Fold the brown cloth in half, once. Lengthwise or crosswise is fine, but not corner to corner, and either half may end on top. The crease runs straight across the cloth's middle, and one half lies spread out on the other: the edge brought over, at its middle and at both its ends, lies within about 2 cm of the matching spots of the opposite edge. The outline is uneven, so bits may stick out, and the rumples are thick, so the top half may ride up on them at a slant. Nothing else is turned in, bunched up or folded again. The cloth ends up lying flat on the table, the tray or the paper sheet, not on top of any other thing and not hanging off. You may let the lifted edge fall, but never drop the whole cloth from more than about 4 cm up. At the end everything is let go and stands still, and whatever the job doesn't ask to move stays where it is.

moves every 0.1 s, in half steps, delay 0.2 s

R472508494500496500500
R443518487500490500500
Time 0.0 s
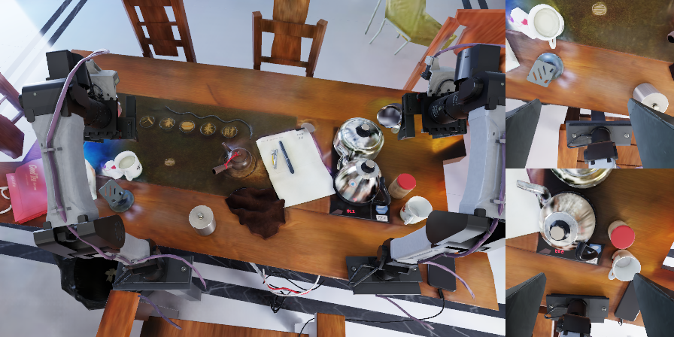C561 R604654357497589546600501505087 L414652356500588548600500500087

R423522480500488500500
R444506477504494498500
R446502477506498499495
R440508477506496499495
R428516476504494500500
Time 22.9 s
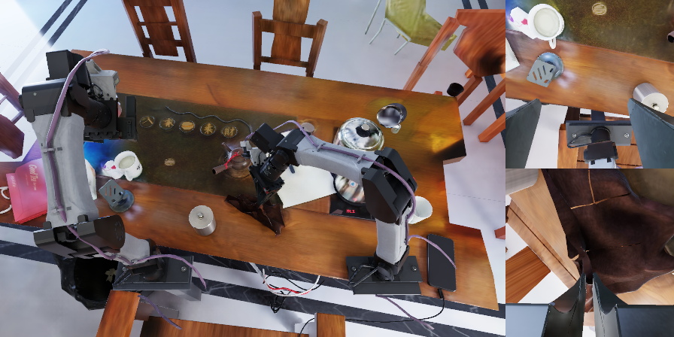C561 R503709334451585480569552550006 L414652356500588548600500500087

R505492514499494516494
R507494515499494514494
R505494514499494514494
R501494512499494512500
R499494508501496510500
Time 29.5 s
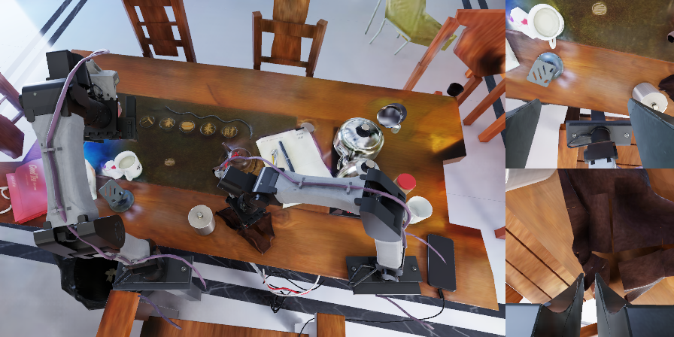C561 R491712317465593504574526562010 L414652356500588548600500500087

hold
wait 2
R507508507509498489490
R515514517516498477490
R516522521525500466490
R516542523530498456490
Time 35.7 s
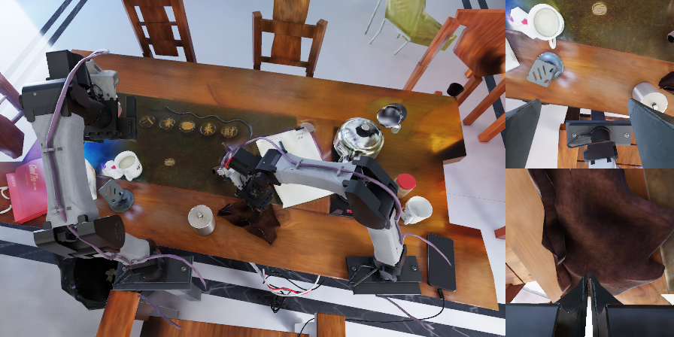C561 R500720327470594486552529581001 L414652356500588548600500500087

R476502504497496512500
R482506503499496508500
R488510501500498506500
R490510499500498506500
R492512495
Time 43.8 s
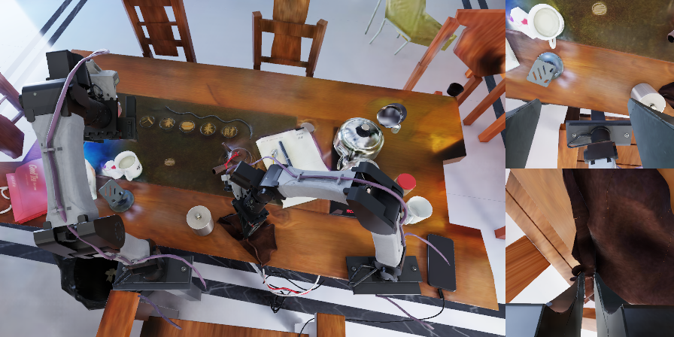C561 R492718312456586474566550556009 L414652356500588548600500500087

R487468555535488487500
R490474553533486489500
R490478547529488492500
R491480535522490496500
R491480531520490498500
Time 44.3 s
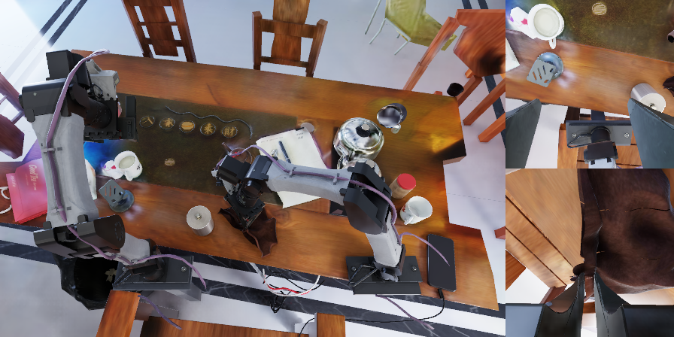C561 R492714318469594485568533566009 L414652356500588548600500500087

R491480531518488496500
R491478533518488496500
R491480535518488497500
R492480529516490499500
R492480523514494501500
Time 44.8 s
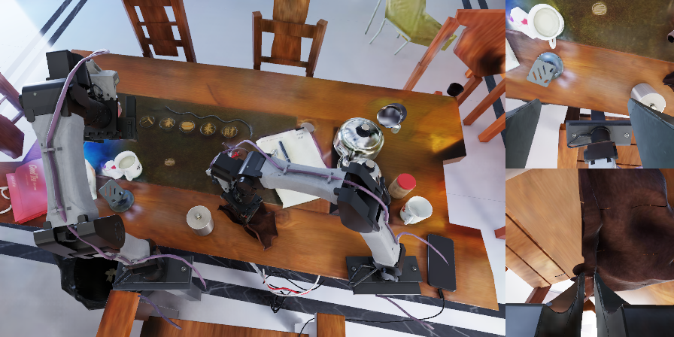C561 R491713321475596489565525572009 L414652356500588548600500500087

R494482520512496503500
R495482516510498503500
R495482516510498503500
R495482514510498503500
R495482512508500503500
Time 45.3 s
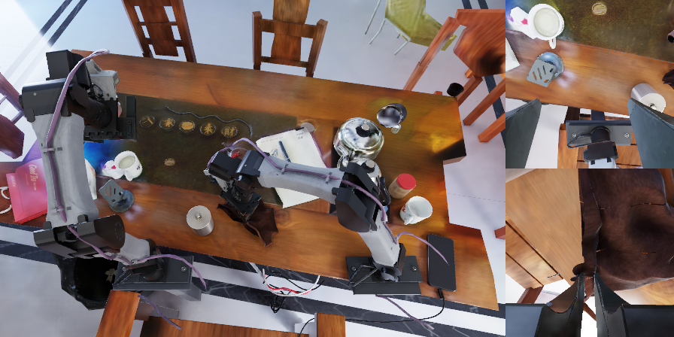C561 R491713323476597491563522574009 L414652356500588548600500500087

R495486508
R498488504
R498492502
R498494500
R498494498
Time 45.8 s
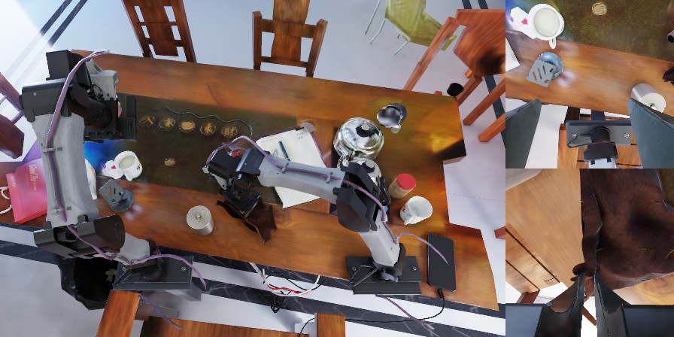C561 R491712325476597495563520575009 L414652356500588548600500500087

R500496498
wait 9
R509490511491500507500
R518482522483500515500
R528480528474498522500
R533480537468498527500
R522486522474496522500
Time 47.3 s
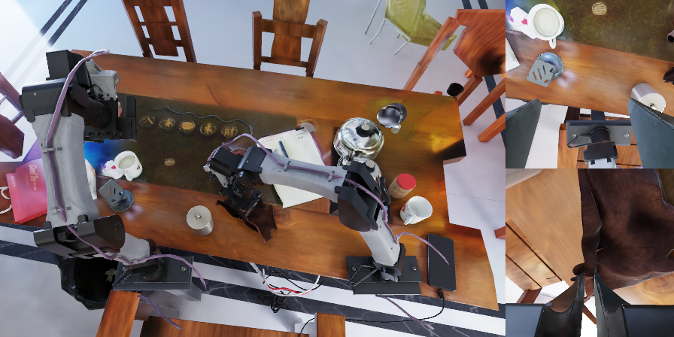C561 R492710326473596491562525574009 L414652356500588548600500500087

R517492511474494522500
R515496507474494522500
R516496503474494524500
R513494507478496520500
R512494505483496517500
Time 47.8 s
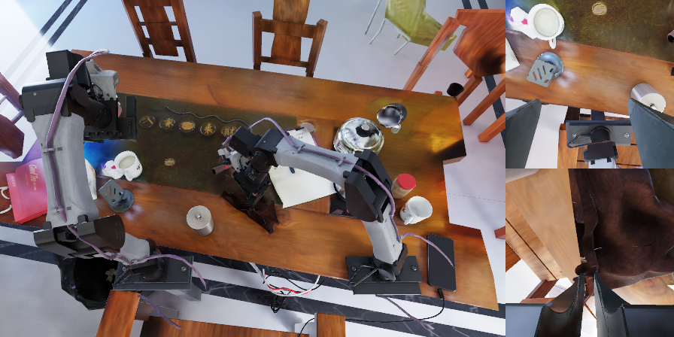C561 R497709333461589478559543568009 L414652356500588548600500500087

R508496501483494517500
R510502501483494517500
R512508503481496516500
R512510505481498514500
R510512503483498513500
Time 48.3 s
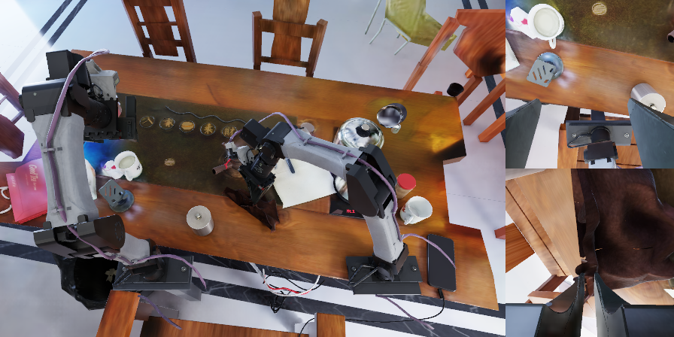C561 R499708335453583470554554564009 L414652356500588548600500500087

R506514499487498509500
R504516494490496505500
R503516492490496503500
R502514494492498501500
R502516494492498501500
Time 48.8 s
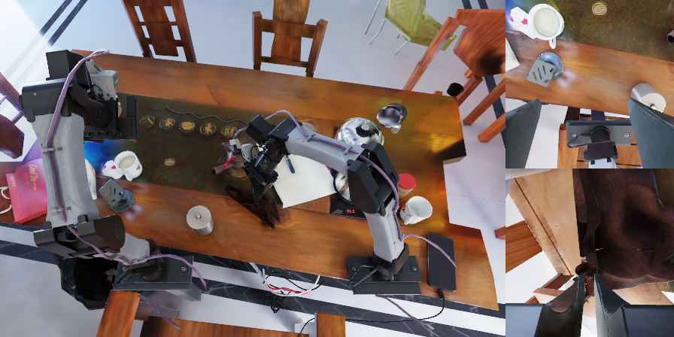C561 R500708337449579466551560562009 L414652356500588548600500500087

R502516494492500501500
R504516496492500499500
R504516498494500500500
R502514498
R502514498
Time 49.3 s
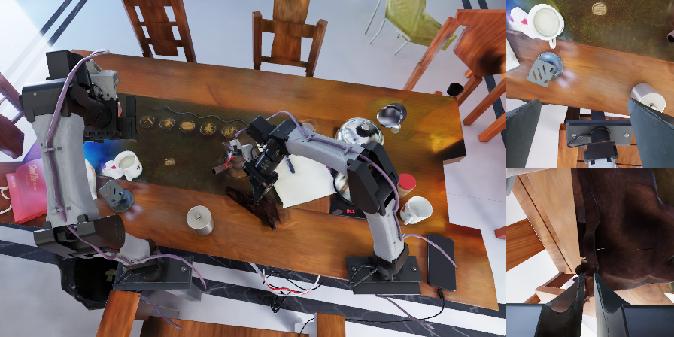C561 R500708336448577464550562561009 L414652356500588548600500500087

R500512498
R500506500
hold
hold
hold
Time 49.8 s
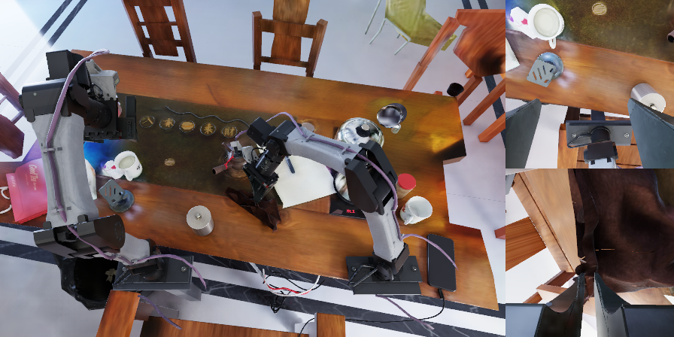C561 R500709336448577462550563560009 L414652356500588548600500500087

R505492508496500502500
R513484517494500505500
R518478526489500509500
R517468534491500513500
R504468528495498514500
R500470526497498516500
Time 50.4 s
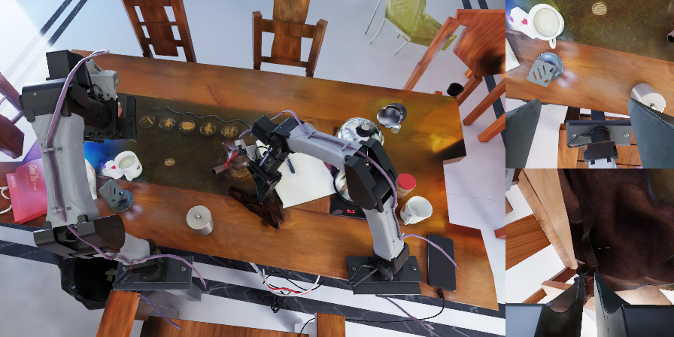C561 R503709338448575459550566556009 L414652356500588548600500500087

R500474522497496516500
R504476522495498514500
R502476522497498512500
R500478520499498512500
R501478518499498512500
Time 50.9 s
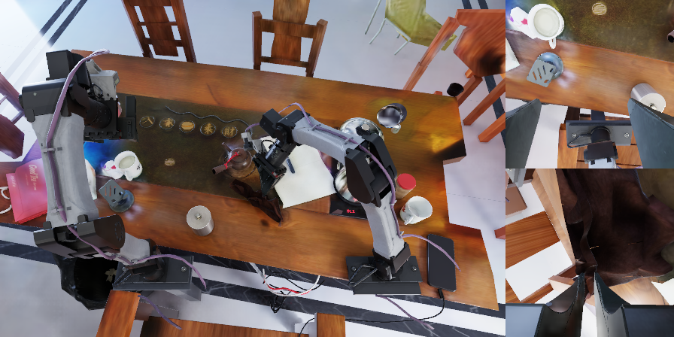C561 R506707342444569455547572552009 L414652356500588548600500500087

R502480520497498510500
R502482522497498510500
R499484518501498510500
R495484512503498508500
R493482507503498506500
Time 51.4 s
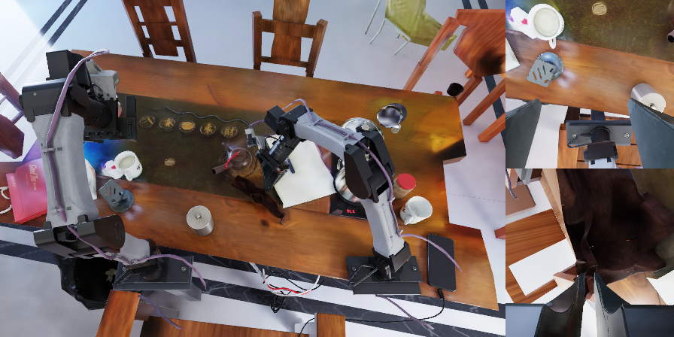C561 R508707344441565452544575549009 L414652356500588548600500500087

R493482507
R493482507
R493482507
R494486505
R496492504
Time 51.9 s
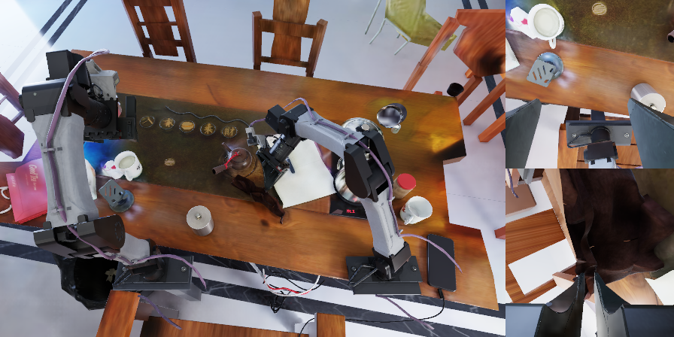C561 R508706345441564452542576549009 L414652356500588548600500500087

R498496502
hold
hold
hold
R505508506498500502500
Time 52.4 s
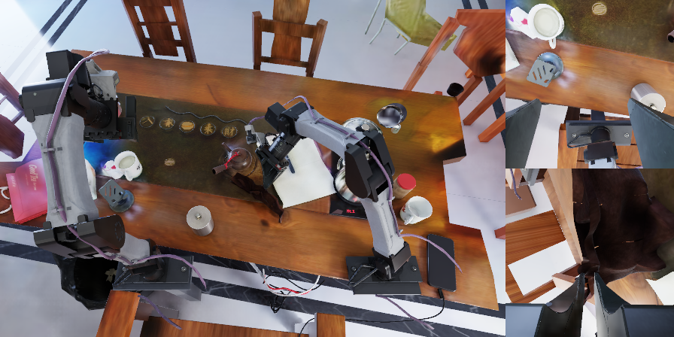C561 R507704346440564452541576550009 L414652356500588548600500500087

R513516513496500504500
R515524517494500503500
R515530517496500506500
R509530511498500506500
R504526504
R504522498
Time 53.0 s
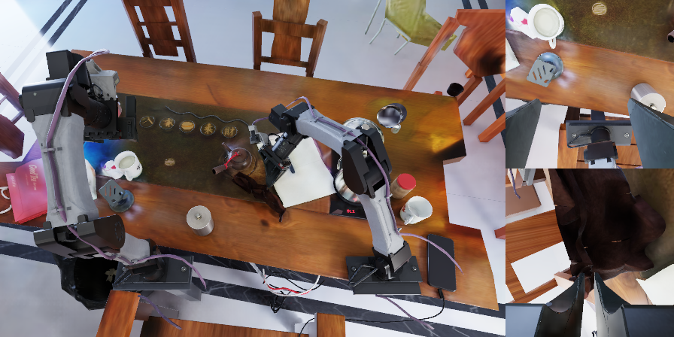C561 R510708348439562451541578547009 L414652356500588548600500500087

R504526494
R507530493
R507534493
R509530491494500498500
R509528491494500498500
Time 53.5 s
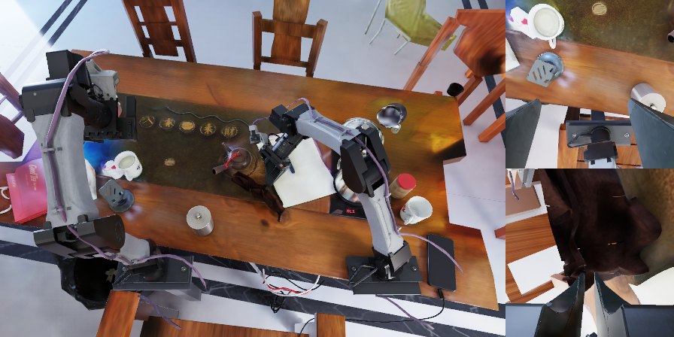C561 R509710349437560451538579548009 L414652356500588548600500500087

R509530493
R509530493
R509526491
R509520491
R507516491
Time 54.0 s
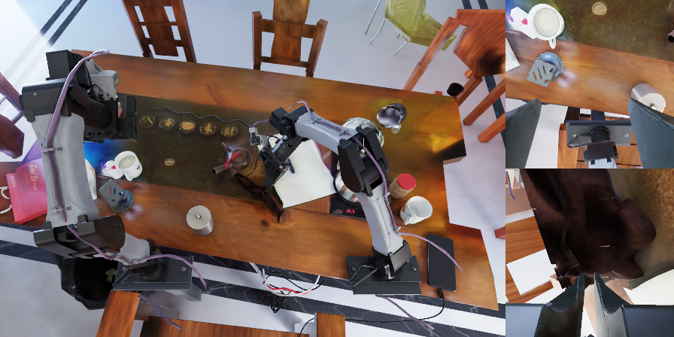C561 R509713350437560450538579548009 L414652356500588548600500500087

R507516491
R507516491
R507510493
R504506496
R502504500
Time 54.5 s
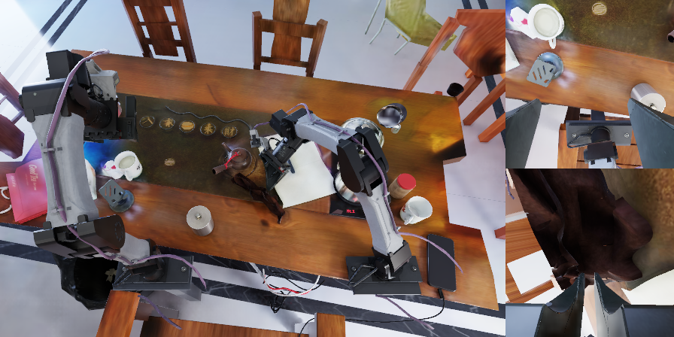C561 R510715349438560450539580547009 L414652356500588548600500500087

hold
hold
hold
hold
hold
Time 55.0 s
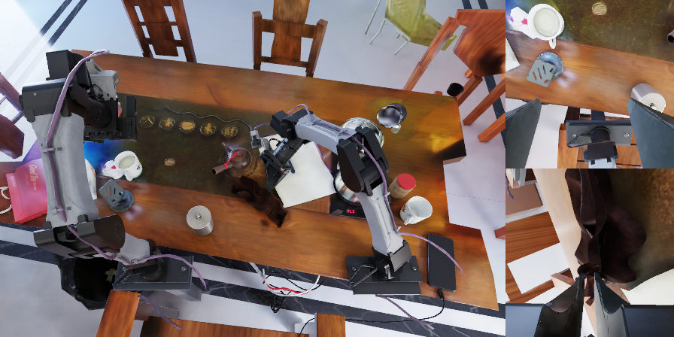C561 R510715348438560450539580546009 L414652356500588548600500500087

R500502500500500500514
R500502500500500500510
R504504504500500500511
R505504506
R513494515504500494507
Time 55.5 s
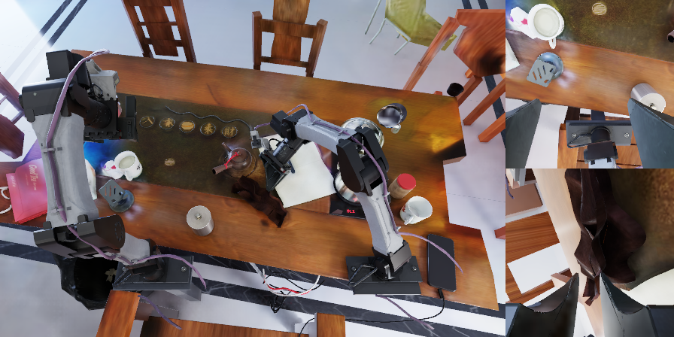C561 R510716348438560450539580546021 L414652356500588548600500500087

R518482524511500491500
R516462525527504486508
R510448527541506485506
R508430519547510484508
R505408510551514484505
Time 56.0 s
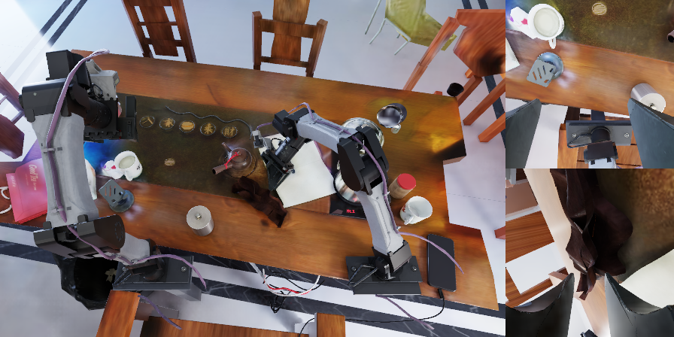C561 R513717350441564452543576548031 L414652356500588548600500500087

R502406504551516484509
R502414498550516482507
R504422496550518482510
R506426499551518484507
R506424497551518486511
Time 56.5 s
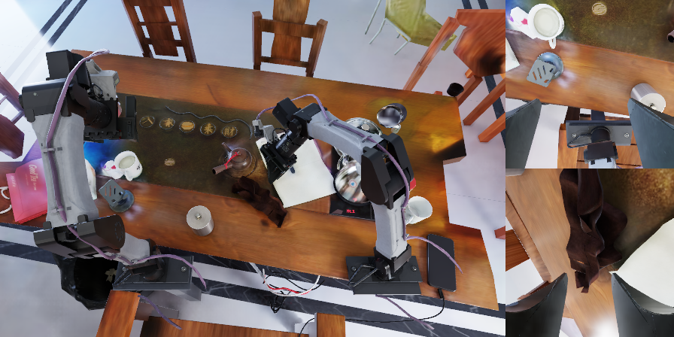C561 R513706353444580477551555566045 L414652356500588548600500500087

R504420494553518488508
R505420492555518492511
R505420490555518494508
R508436497541516495500
R512454503526516496500
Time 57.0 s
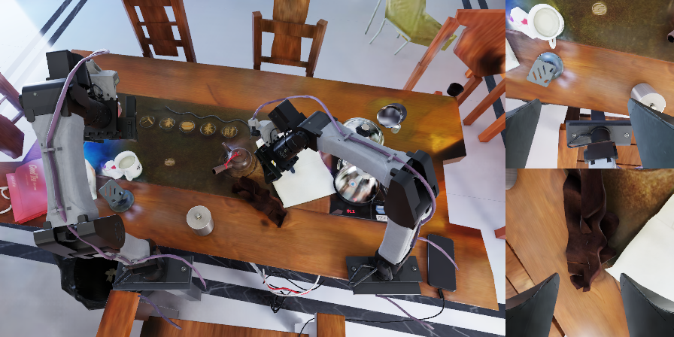C561 R512695350449586506557529577062 L414652356500588548600500500087

R511470509516514499500
R511474507512510501500
R508470505510508503500
R506466502510508503500
R504468502508506505500
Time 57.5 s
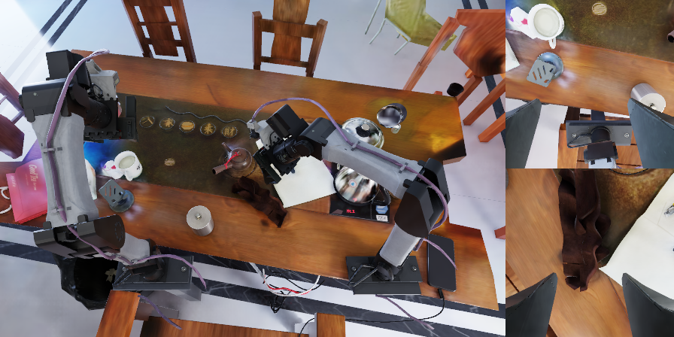C561 R512693350452586517561519577064 L414652356500588548600500500087

R502478502506504502500
R500488500
hold
hold
R496498498
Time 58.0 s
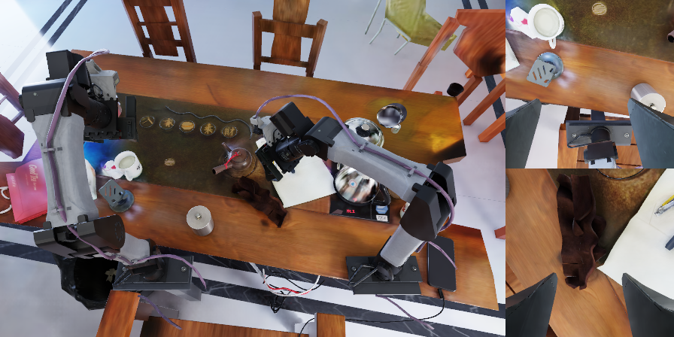C561 R513689350451585522563517576064 L414652356500588548600500500087

hold
hold
hold
hold
hold
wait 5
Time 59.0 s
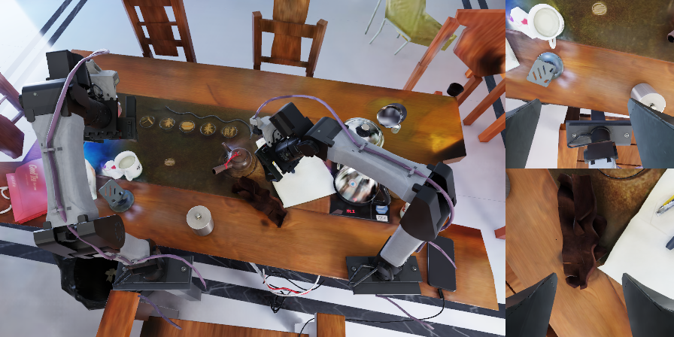C561 R513688350451585522563517576064 L414652356500588548600500500087

hold
hold
hold
hold
hold
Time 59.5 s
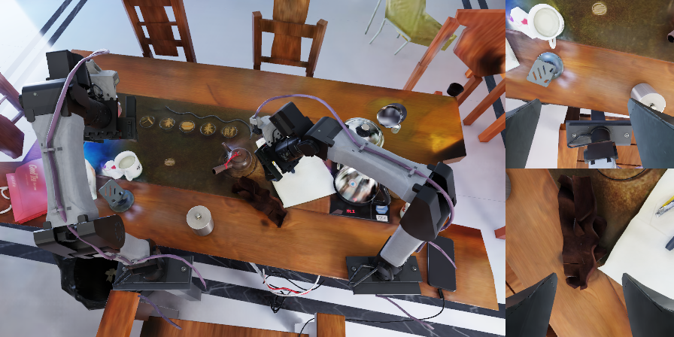C561 R513688350451584522563517576064 L414652356500588548600500500087

done
